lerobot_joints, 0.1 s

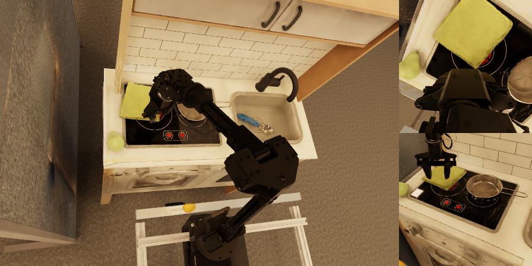R joints 20 14 16 5 59 -15, 298 114 64, -3 6 -100, 52 -85 -6, 39. Camera -7 251 700, 35 -34 -87, -10 -94 32
{"j1.pos": 19.8, "j2.pos": 13.9, "j3.pos": 16.1, "j4.pos": 5.0, "j5.pos": 58.7, "j6.pos": -15.0, "grip.pos": 70}

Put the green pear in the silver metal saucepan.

{"j1.pos": 24.5, "j2.pos": 12.4, "j3.pos": 17.7, "j4.pos": 6.7, "j5.pos": 58.7, "j6.pos": -20.8, "grip.pos": 81}
